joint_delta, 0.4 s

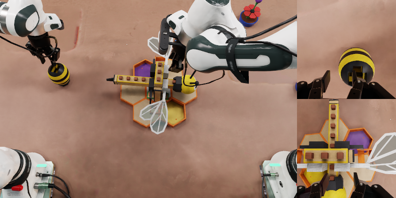R joints 29 4 19 -125 12 140 -45, 369 -61 224, 1 26 -97, 100 -8 -1, 52. L joints -28 4 18 -134 3 124 3, 433 464 132, -24 9 -97, -27 -96 -2, 46. Camera -89 19 1042, 36 1 -93, 0 -100 -2

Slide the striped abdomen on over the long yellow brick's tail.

L503512499457486551521500
